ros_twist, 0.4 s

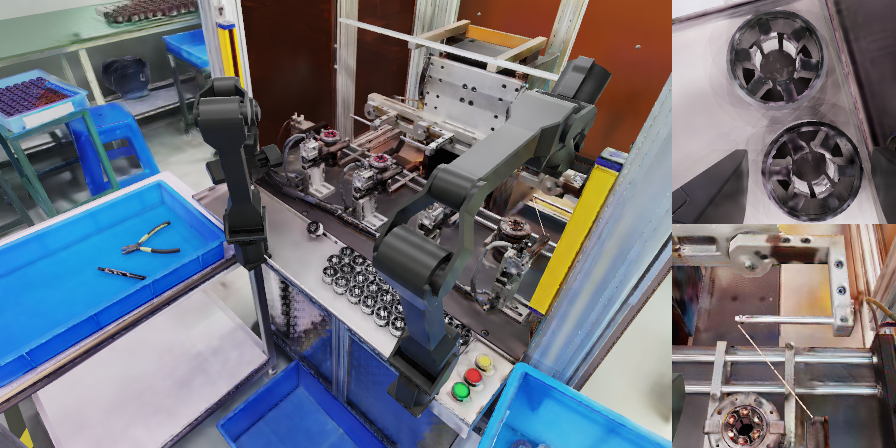R 355 -220 395, 76 2 -65, 2 -100 0, 86. L 143 440 156, 8 34 -94, 97 -25 -1, 43. Camera -338 -377 785, 54 54 -65, 71 -71 0

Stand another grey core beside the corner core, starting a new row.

right_twist: {linear: {x: 0.000, y: 0.000, z: 0.000}, angular: {x: 0.00, y: 0.00, z: 0.00}}
right_gripper: {position: 0.086}
left_twist: {linear: {x: -0.021, y: -0.006, z: 0.060}, angular: {x: 0.01, y: 0.00, z: -0.28}}
left_gripper: {position: 0.044}
